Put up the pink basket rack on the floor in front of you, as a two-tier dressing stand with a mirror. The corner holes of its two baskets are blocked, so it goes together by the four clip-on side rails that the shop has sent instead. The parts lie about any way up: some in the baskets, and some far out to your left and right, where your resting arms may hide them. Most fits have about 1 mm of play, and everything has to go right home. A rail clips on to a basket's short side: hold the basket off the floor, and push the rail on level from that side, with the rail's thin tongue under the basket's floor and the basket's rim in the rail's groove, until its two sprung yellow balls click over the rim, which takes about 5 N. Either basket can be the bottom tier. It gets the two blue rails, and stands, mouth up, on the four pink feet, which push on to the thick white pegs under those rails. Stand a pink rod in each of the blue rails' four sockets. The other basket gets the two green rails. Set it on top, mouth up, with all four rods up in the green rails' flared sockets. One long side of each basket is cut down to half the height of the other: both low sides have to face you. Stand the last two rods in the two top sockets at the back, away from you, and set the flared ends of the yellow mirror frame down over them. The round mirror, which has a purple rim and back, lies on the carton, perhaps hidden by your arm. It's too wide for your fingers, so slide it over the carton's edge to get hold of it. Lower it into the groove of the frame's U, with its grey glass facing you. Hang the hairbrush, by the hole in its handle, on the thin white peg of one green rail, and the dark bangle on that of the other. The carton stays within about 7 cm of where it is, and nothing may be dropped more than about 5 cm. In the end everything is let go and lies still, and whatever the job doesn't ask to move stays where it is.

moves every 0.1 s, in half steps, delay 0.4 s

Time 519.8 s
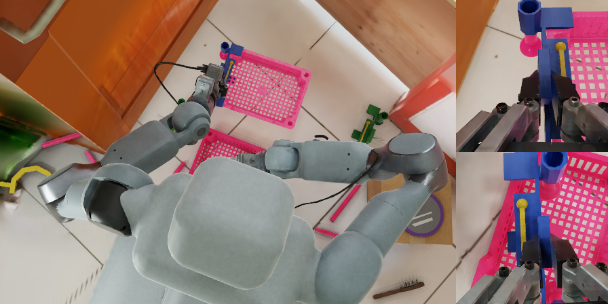C581 R508921301459591501506502600010e606795286 L496906376526571565594498465010e403837276

R512450508501510502491
R507448512502512504491 Le493494514
R518438517502520504491e525446488 Le492492516
R524426523503524503491e526432485
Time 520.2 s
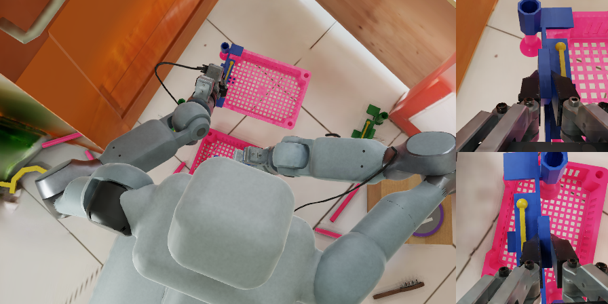C581 R513909303460591506518502598010e612786284 L496906376526571565594499465010e402836279

R512450513504512500491
R520458511503516501491
R530450516501526502491e524452475
R529452523503522503491e514444488
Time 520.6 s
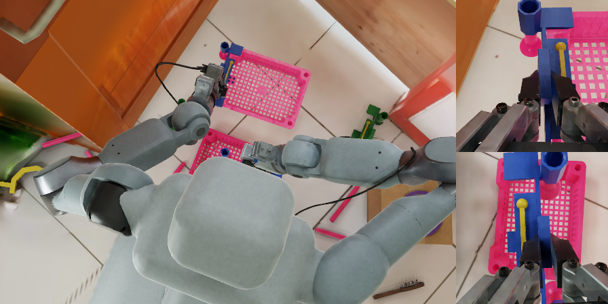C581 R517898306460591511531502595010e617778280 L496906376526571565594499465010e401835280

R531456522503524503491
R545462521501534502491 Le494494511
R550466527503536501491e522468463 Le493494514
R546470529503536501491e515466474
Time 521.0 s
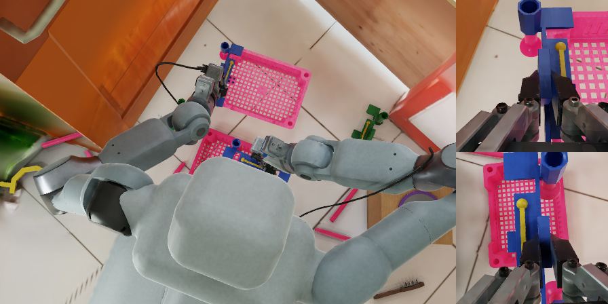C581 R523891308462591518544501590010e622770275 L496906376526571565594499465010e401835281

R553480528502536499491
R552484526503538501491
R549486530503538501491
R548490528503536501491e509490479
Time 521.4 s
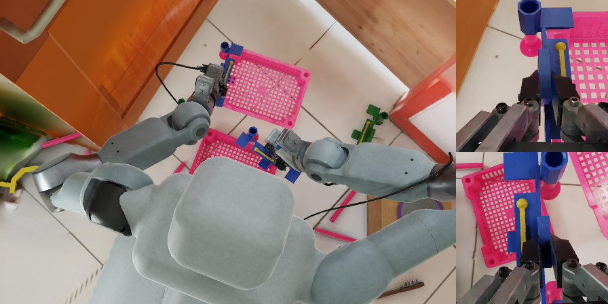C581 R534886312468591526566501575010e626765268 L496906376526571565594499465010e401834282

R549492530503536503491e507490484
R555496529503538501491
R558500531502540499491
R553502530502538499491
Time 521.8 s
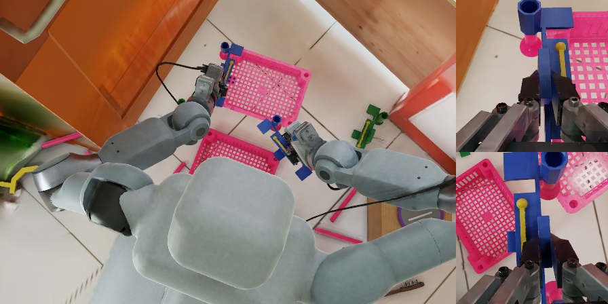C581 R545885316477591534584501554010e629764261 L496906376526571565594499465010e401834282

R553506530504538500491 Le496494510
R554510532504538500491 Le496494510
R555518529503538501491
R556522531502538499491
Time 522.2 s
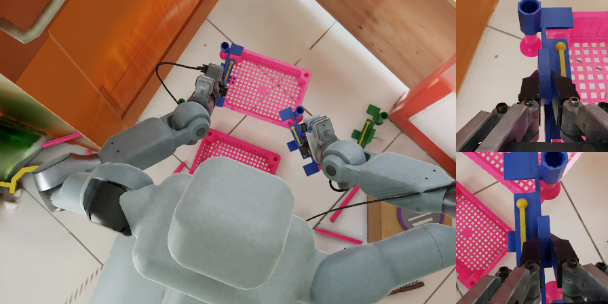C581 R557886320488592538596500529010e630764257 L496906376526571565594499465010e401834282

R557532529502538499491 L511496480
R551536531503536501491 L523492461
R534524521502524499491 L524494462
R530524520502520499491 L521496466
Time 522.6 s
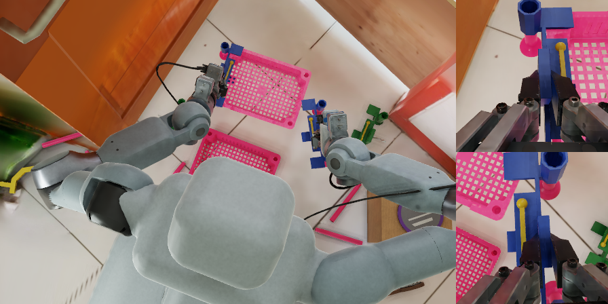C581 R570891326501591541600500499010e631769256 L496906376525571566594499465010e400834283

R526528522503522501491 L516494470501500502491
R532530521502522499491 L522496465
R522520517502516499491 L517498474
R501512519503512501491e493524509 L507498486
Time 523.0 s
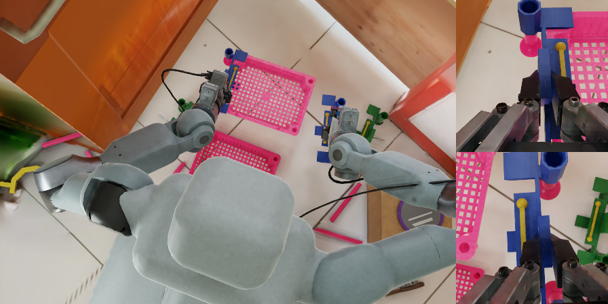C581 R577897328507591540599500483010e630773257 L499905371525571566594500465010e401835281

R487508521503510501491e491524515 L503500492
R480506521503508501491 L500500496
R486504519
R488502518503504501491
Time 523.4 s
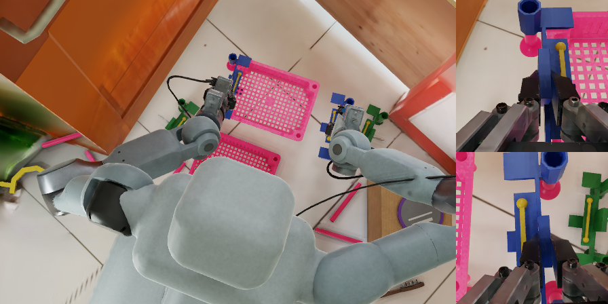C581 R582903331513591539596499471010e628777260 L502904366525571566594500465010e402836279

R490502517503506501491
R487502516502506499491
R489500515500506500491
R490498513
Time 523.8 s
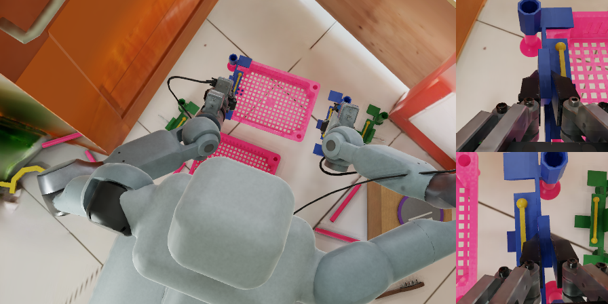C581 R579905333514591539595499468010e627780263 L502904366525571566594499465010e402836279

R496494510
R497494508
R497494508
R497494508
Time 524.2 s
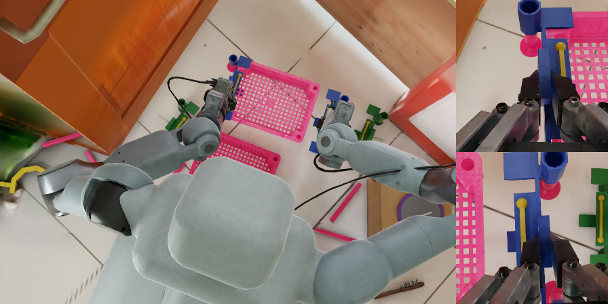C581 R577906335515591538594499465010e625782265 L502904365525571565594500465010e402836279

R496494506
R496494506
R496494506
R496494506
R496494506
R496496506
R498496505
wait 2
Re504522479
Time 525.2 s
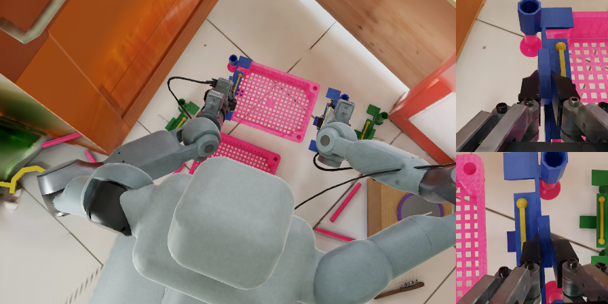C581 R577905335515591538593499464010e625783264 L502904365525571565594500465010e402836279

Re507542458
Re505552448
R497502497e500554448
Re498554447
Re494554448
Re490554450
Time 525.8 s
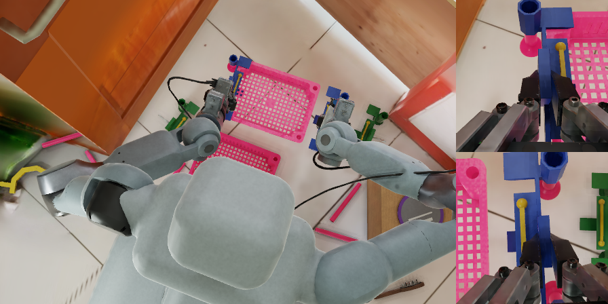C581 R577905336516591538594499465010e625789259 L502904365525571565594500465010e402836279

Re486554450
Re482554451
Re479554453
Re475552454
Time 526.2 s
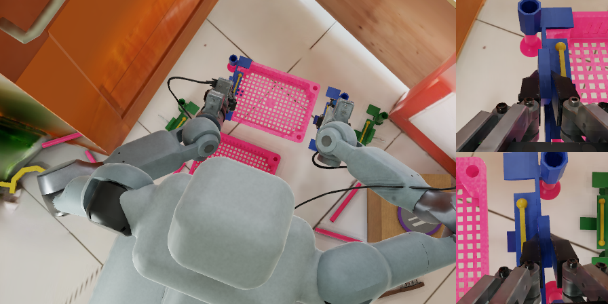C581 R577905336516591538594499465010e624800249 L502904365525571565594500465010e402836279

Re471552456
Re467552457
Re464552459
Re460550460
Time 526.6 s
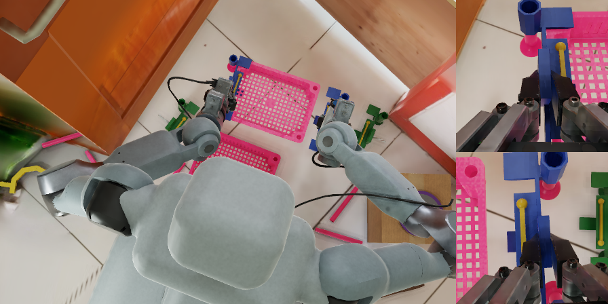C581 R577905335516591538593499465010e620811240 L502904365525571565594500465010e402836279

Re459546463
hold
hold
hold
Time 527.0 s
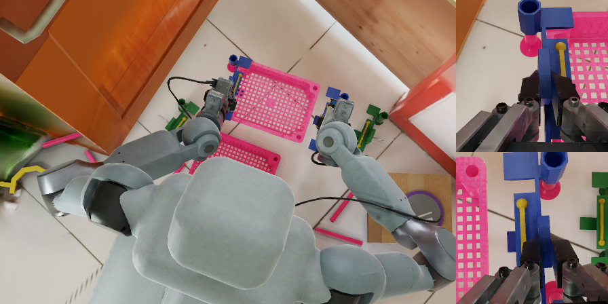C581 R577905335516591538594499465010e614820233 L502904365525571565594500465010e402836279

hold
hold
R489500509503498501491
R476498516503498503491
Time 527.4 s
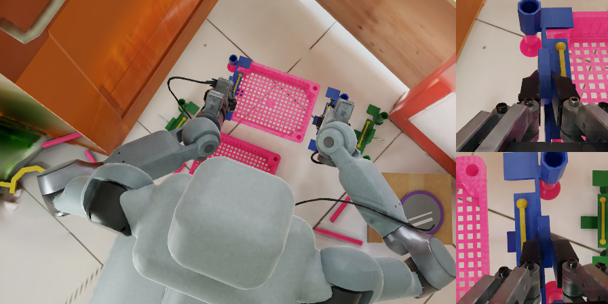C581 R577905335515591538593500464010e610825230 L502904365525571565594500465010e402836279

R469500515e509488529
R473502513502500504491e516482534
R481500512
R478502509
R475504508502500504491
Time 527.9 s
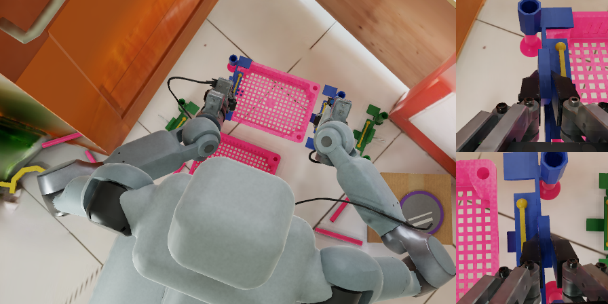C581 R572905337513591540593502465010e609825232 L502904365525571565594500465010e402836279

R480506508503500507491e515482516
R483504507501500508491e518478518
R481500508 L504502498
R478498509 L504502498
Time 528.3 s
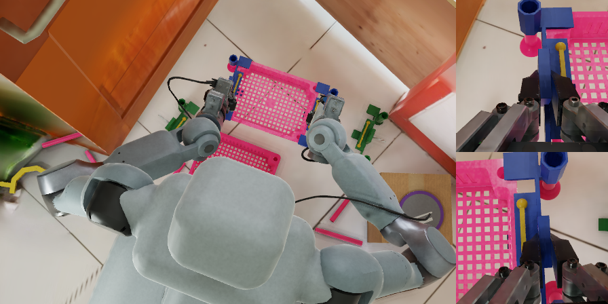C581 R568905339512590541594503465010e610824236 L502904366525571566594500465010e402836279

R473498509 L503502497
R479496506e504492520
R481494506e505490524
R485492506501498497491
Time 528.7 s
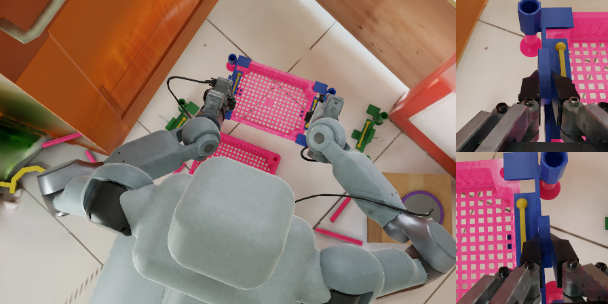C581 R566906340510591541593506464010e612822239 L502904366525571566594500465010e402836279

R494492502500498496491
R500492500498498494491
R502494499498500494491
R501496502e506490515
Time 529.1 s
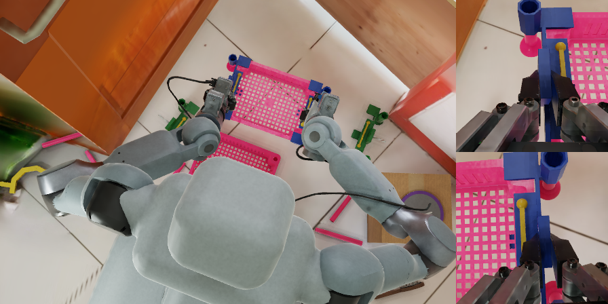C581 R564905341511591541593505464010e611822241 L502904366525571566594500465010e402836279

Re509488511
hold
hold
hold
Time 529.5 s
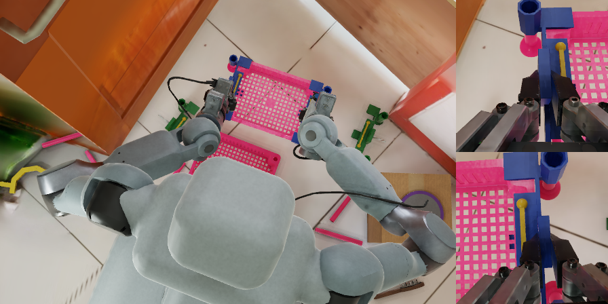C581 R564905341514591540593501464010e611822243 L502904365525571565593500464010e402836279

L500500500500500500514
L500500500500500500514
L500500500500500500512
hold
hold
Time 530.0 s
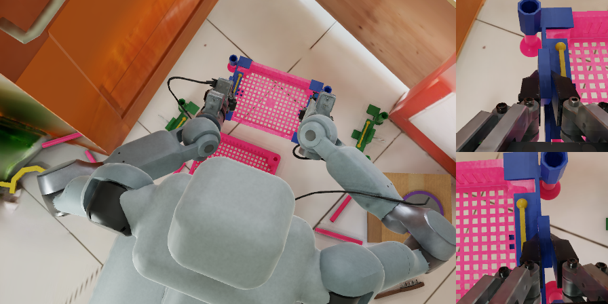C581 R565904341514591540593501464010e612821244 L502904365525571565593499465011e402836279

hold
hold
L496470495
L494442490
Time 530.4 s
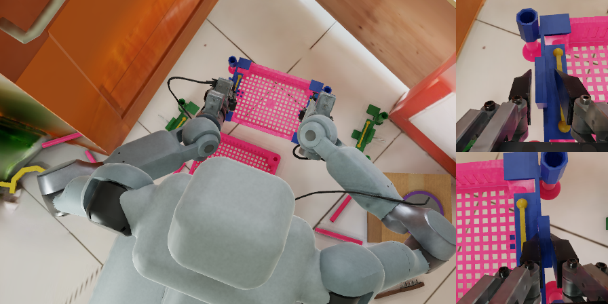C581 R564904341514591540593501465010e612820244 L502904365525571565593499465023e402835279

L498448494
L485472478499488492500
Re507488508 L464486460496478484500
Re508488510 L459508447492474480515
L454524452491472478515
R500532496 L459530458492474481511
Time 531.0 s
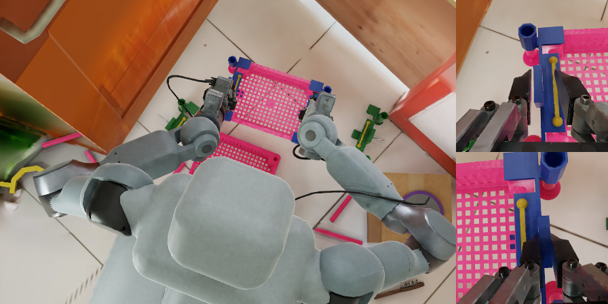C581 R564904341514591540593501465010e612820244 L500895363525571566595497468023e400834276

R501562493 L468526463492476486500
R505580485 L472522468492478486500
R505580485 L468522468492478486500
R504578490497500497491 L467524466492478486500
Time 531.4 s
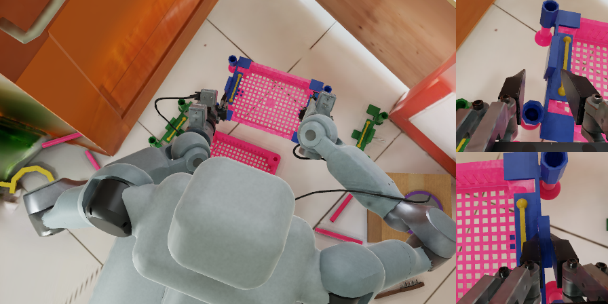C581 R564905342513590541593502465010e612820245 L492898354523570567597481487036e396831265

R504570490 L473522470492480486500
R503568490 L469524467491476484500
R503572492 L463528461491470482500
R503556492 L460532454488468481500
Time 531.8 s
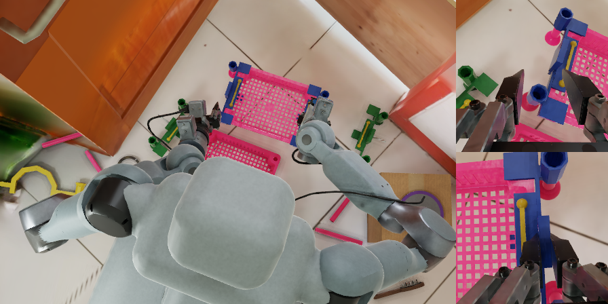C581 R565920341514590540594501465010e610823245 L487902347520572567595470504037e395829256

R503538490 L459530456486468482500
R502518495 L460528460489466483500
R500510494 L462528459489466483500e518486439
R500506494 L463530457487468484500
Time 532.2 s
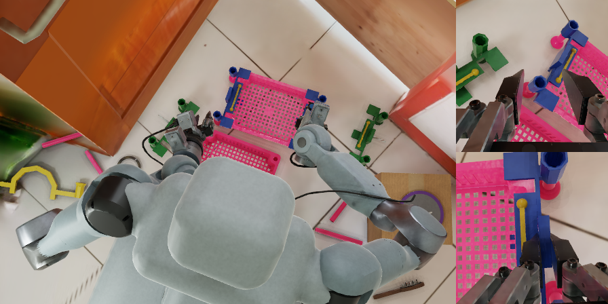C581 R565932340514591540594501465010e606826246 L481907340516574566588459525037e395827246

R500506494 L461526462489468483500
R500506494 L466524464488468481500
R500506494 L465526462488468481500
R500504494 L467524466489468483500
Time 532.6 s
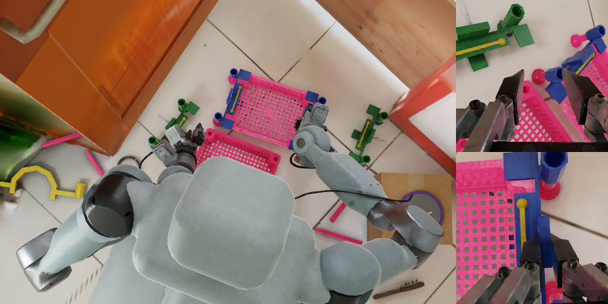C581 R565934340514591540593501464010e605827247 L474913331511577562573451548037e398824235

R500504494 L467524466487466484500
R500504496 L470522469488466481500
R500504496 L470520469488468481500
R500504496 L470520469487468484500
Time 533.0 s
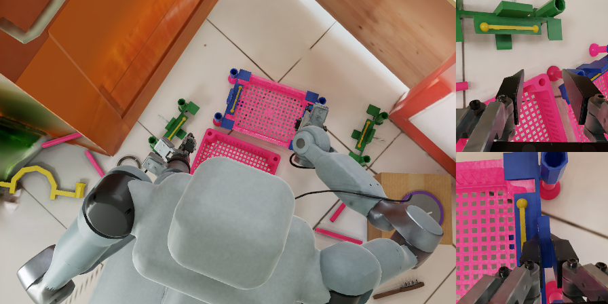C581 R565934340515591540593501464010e605827247 L468918324509581558552447567037e401821225

R500504496 L473518472487468484500
R500504496 L476518473488468481500e506488483
R500504496 L476518473488468481500e499488487
R500504496 L477518475487470484500
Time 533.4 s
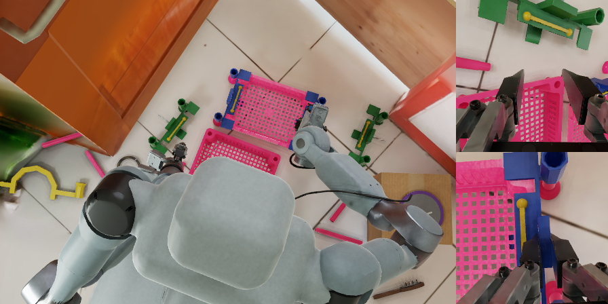C581 R565934340515591540593501464010e605827247 L464922317507585552526448582037e405818218

R500502496 L479516476487470484500
R500502496 L480514478487468484500
R500502496 L480514478485468484500e503494492
R500502496 L483514479485468484500e496496500
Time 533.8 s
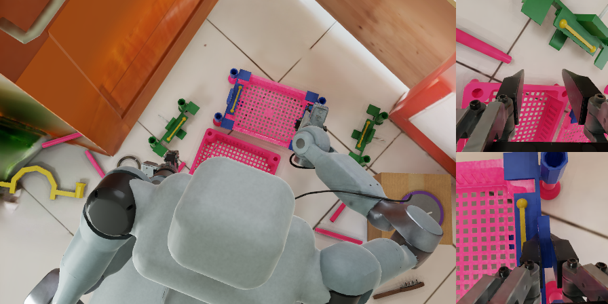C581 R565934340515590540593501465010e605827247 L461926311509589545499455589037e408816213

R500502496 L484512483487468484500
R498502496 L488512481487468484500
R498502496 L485512480486468486500e509500494
R498502496 L488512481484468487500e501502502
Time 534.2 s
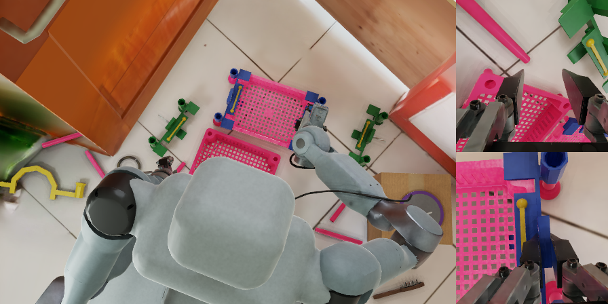C581 R565934340515590540593501465010e605827247 L459928306511592538473466590037e412815210

R500502496 L488510486487472488500
R500502496 L493506494493480492500
R498502496 L494506491491478493500
R498502496 L498506490487472488500e522508495
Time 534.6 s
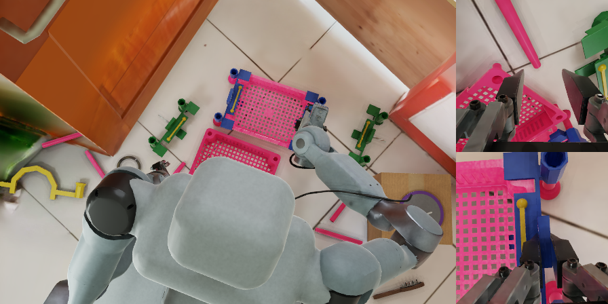C581 R565934340515590540593501465010e605827247 L457930302513594530449480584037e415815208

R498502496 L496504495491480493500e511506500
R498502496 L497504497491478495500
R498502496 L503504492488470492500
R499502498500500500514 L500502496491480495500
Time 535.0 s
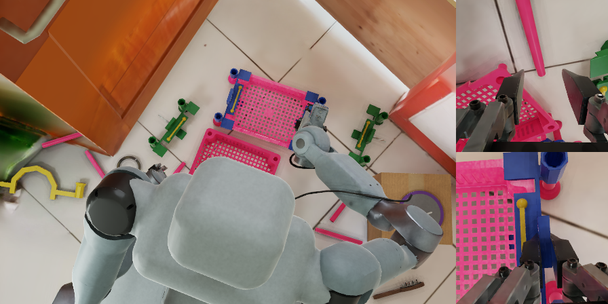C581 R565934340515591540593501465010e605827247 L457932299516595525433492574037e419816207

R499502498500500500514 L498500501497494499500
R500502500500500500512
R501496508
R500496506
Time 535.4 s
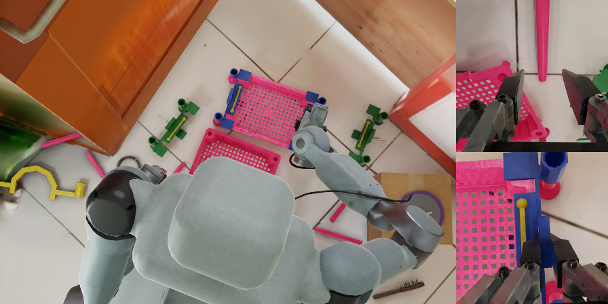C581 R565934340515591540594500465011e605827247 L457932298516596521423499563037e424818206

R500496506
R500496506
R500496506
R500496506
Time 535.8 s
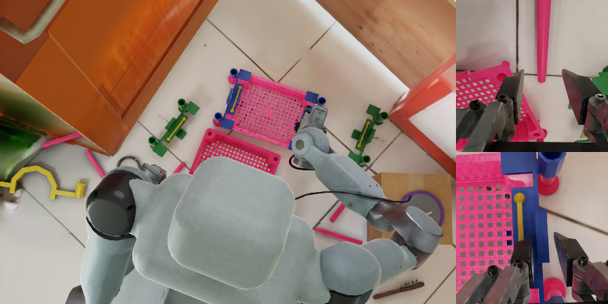C581 R565935339515591539594500465022e605827246 L457932298516596521422499563037e425818206

R500496506
R500496506
R500496506
R500498504
R502498504
R502498504
R502498504
R502498504
R502498504
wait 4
L502526504
L505546507
L502550506
L503536503
L503530503
L505526502
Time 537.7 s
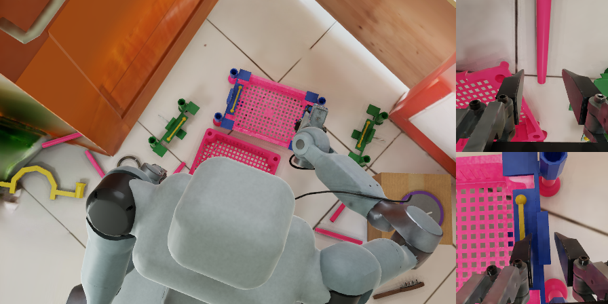C581 R565935339515591539594500465023e605827247 L457936299516596521422499563037e425820207

L505524502
L505518502
L505516502
L505514502
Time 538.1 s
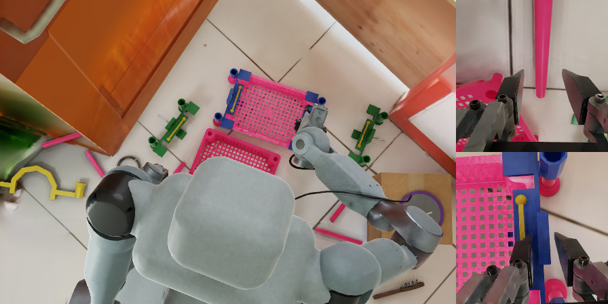C581 R565934339515591539594500465023e605827247 L458943300516596521422499563037e427824210

L504514500
L505514502
L504512500
L503506501500500500463
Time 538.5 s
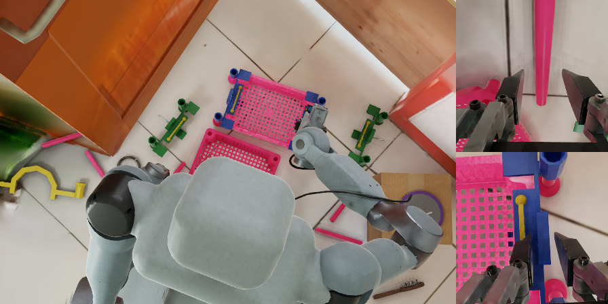C581 R565934339515591539594500465023e605827247 L458946301516597521422499563037e428825211

L502502499500500500463
L503500501500500500475
L502500499500500500486
L502500499500500500486
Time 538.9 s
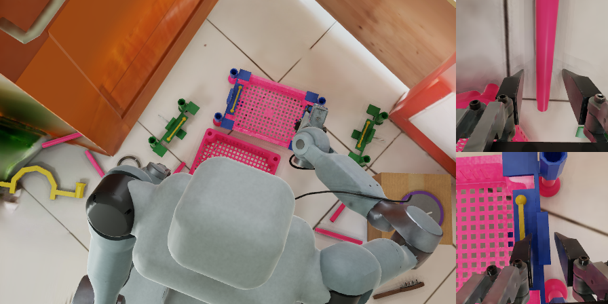C581 R565934339515591539594500465023e605827247 L459948301516597521422499563026e429826212

L502500499500500500486
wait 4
L501470502500502500490
L502440504503504501490
L503440507504506500490
L513458516510518503490
L519468527516530507490
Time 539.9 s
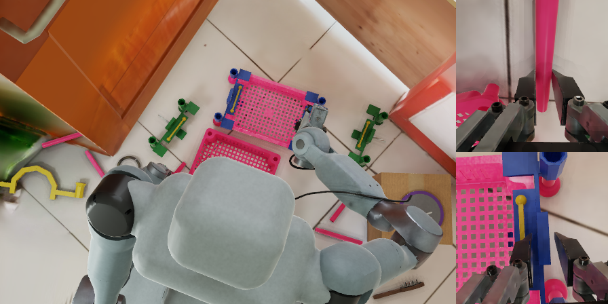C581 R565934339515591539594500465023e605827247 L459946301516597520422500562015e428826212

L525476531518536508490
L527482530518536508490
L525486531516536508490
L527486530516536507490
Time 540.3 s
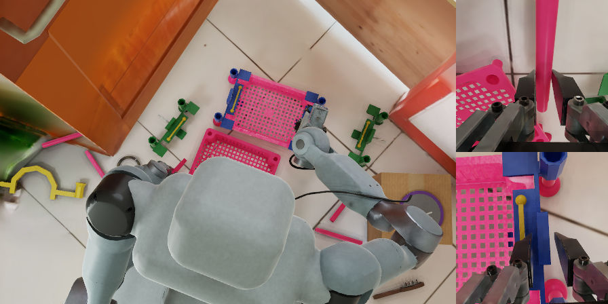C581 R565934339515591539594500465023e605827247 L462936306516595526432491573015e421823212

L527484534516536508490
L525486531516536508490e451504544
R498470496 L529484534516536508490e454504547
R497440493 L525486531517536510490
